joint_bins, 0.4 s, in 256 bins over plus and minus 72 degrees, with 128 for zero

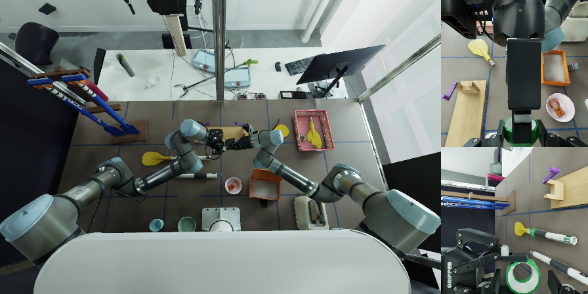R joints 45 -56 91 -16 132 104, 471 -28 323, 1 87 -49, -1 -49 -87, 70. L joints -44 -139 -100 -102 -132 15, 469 -16 323, -2 -49 -87, -100 2 1, 50. Camera 152 -4 1276, 32 0 -95, -2 -100 -1

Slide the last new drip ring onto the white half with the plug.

128 128 128 128 128 128 50 128 128 128 128 128 128 27
